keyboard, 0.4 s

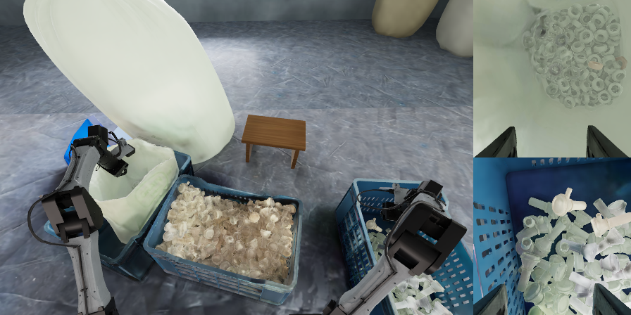R 594 819 422, 15 93 34, 97 -7 -22, 57. L -502 739 602, -8 93 36, 84 25 -48, 48. Camera 1156, -1 74 67, 100 1 0

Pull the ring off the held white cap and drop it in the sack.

R> z2 L> r1
